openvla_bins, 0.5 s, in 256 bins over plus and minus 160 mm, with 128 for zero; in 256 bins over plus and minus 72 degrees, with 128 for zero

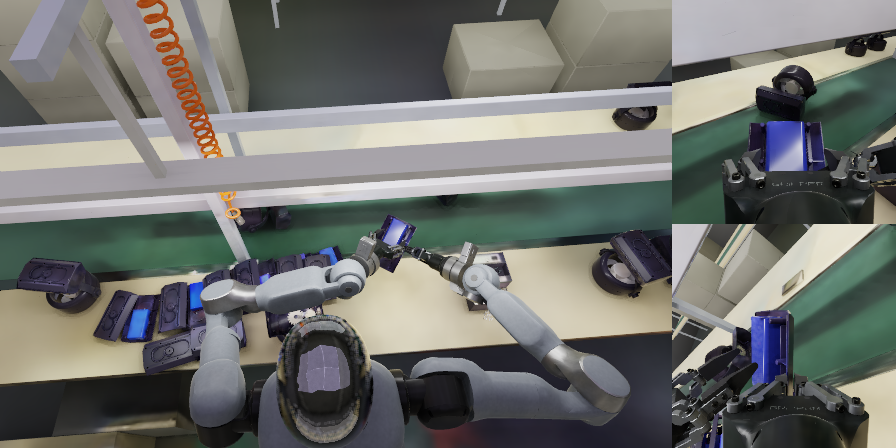R 223 77 1316, -60 -28 75, 67 34 66, 9. L 188 36 1282, 53 -36 77, 82 44 -37, 77. Camera 1390, -2 -51 -86

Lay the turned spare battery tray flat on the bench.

128 128 128 128 128 128 0 141 120 147 128 129 128 101
